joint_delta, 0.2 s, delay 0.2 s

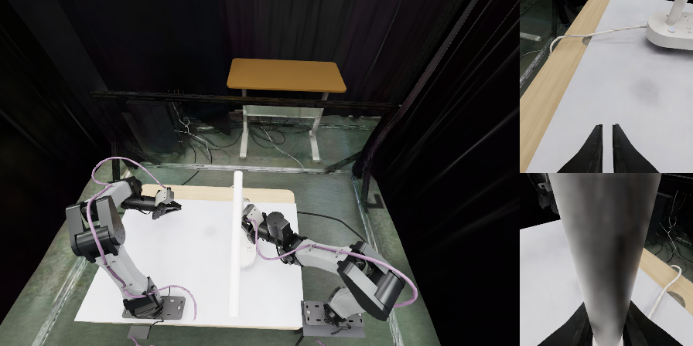R joints 46 88 35 35 -12 -4, 272 27 164, 49 82 -31, 86 -51 -1, 21. L joints 22 111 74 -64 55 102, 343 297 118, 20 -80 -56, -97 -26 2, 7. Camera -87 -34 904, 62 0 -78, 3 -100 3

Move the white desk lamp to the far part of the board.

R498499502510495498479 L500500500500500500499
